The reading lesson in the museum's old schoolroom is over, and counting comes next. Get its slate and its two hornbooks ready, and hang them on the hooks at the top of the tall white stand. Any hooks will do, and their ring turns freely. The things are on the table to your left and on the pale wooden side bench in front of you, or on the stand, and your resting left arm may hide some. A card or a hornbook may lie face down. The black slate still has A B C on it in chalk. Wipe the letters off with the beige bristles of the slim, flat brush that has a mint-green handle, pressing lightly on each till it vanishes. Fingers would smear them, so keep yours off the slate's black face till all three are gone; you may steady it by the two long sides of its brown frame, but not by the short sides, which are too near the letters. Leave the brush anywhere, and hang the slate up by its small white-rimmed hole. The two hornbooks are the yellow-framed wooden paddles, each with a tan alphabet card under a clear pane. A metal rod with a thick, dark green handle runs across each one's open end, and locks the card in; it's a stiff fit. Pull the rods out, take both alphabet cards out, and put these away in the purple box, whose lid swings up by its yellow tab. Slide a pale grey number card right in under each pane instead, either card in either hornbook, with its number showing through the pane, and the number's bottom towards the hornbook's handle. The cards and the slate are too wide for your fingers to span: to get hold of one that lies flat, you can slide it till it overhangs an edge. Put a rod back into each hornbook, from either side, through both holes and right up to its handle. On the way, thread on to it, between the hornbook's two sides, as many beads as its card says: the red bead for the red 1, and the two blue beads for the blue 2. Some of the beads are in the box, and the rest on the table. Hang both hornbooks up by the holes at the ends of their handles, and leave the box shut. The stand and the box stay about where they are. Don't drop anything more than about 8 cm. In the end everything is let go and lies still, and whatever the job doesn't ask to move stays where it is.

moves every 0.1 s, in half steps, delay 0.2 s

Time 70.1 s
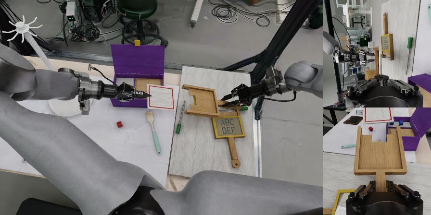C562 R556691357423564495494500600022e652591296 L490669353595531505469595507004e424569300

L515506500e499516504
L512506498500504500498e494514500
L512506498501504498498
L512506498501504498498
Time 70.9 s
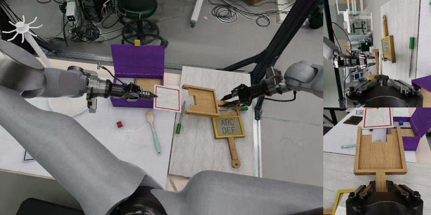C562 R556691357423564495494500600022e652591296 L496671354595530501470595510004e425573304

L501504496e493508495
L501502496e493506495
L499500497
L500502496
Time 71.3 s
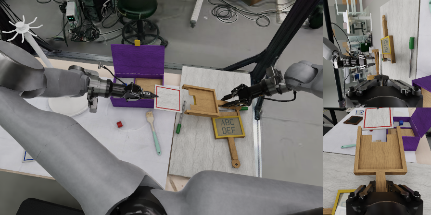C562 R556691357423564495494500600022e652591296 L496671354595530500470595511004e425573303

L500502496
L500502496
L500502496
L500502496
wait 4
L512502503500498500498
L525506503503494499498
L535508503
L541510499
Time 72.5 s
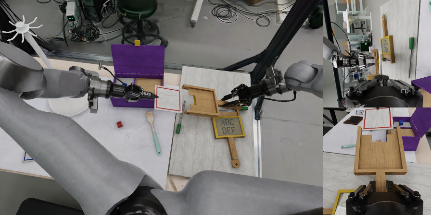C562 R556691357423564495494500600022e652591296 L497672354595530502470595510004e425573303

L540510501
L536508502
L524504505
L513500510
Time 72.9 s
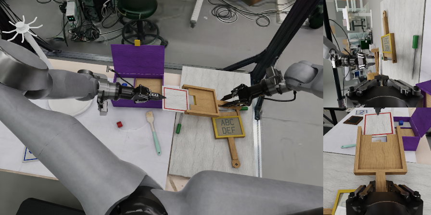C562 R556691357423564495494500600022e652591296 L504674354595530503470595510004e426574305

L508496507496498500498
L509492506491496501498
L509490504489496500498
L510490502487496499498
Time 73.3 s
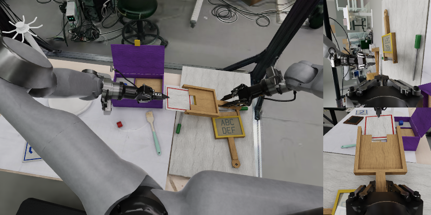C562 R556691357423564495494500600022e652591296 L507674355595530503470595507004e427574306

L519496501494498500498
L527500502499500502498e525486519
L532502502e530484523
L532504500501500503498
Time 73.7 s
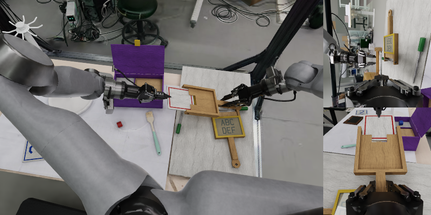C562 R556691357423564495494500600022e652591296 L509674355595531503469595500004e429573307

L537506500
L541508499
L545512501
L547512502
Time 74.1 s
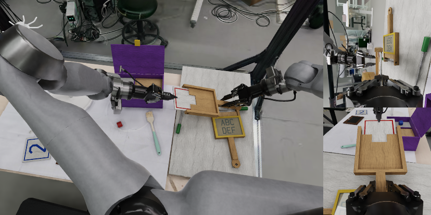C562 R556691357423564495494500600022e652591296 L515676356595532504468595501004e433571311

L530506501e523500518
L525506501e521500517
L530508501
L530508499
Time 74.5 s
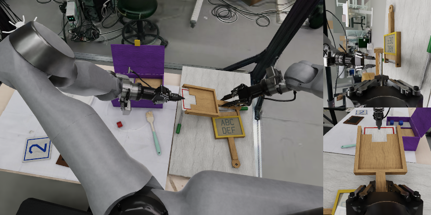C562 R556691357423564495494500600022e652591296 L522678356595532504468595501004e437573315

L519504501
L516502502
L518502503
L516502502
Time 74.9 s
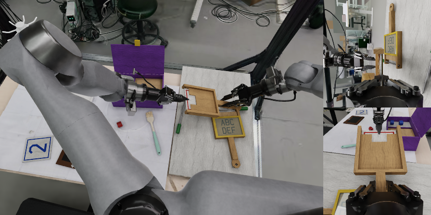C562 R557691357423564495494500600022e652591296 L527680356595532503468595501004e439574317

L516502502
L516502502
L516502502
L514502501
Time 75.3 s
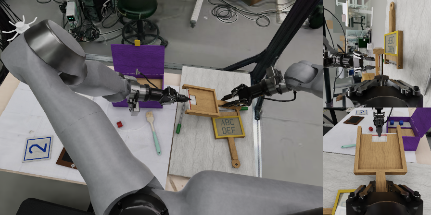C562 R557691357423564495494500600022e652591296 L529681356595532503468595501004e440574318

L510500502
L506498502
L504498501
L504498501
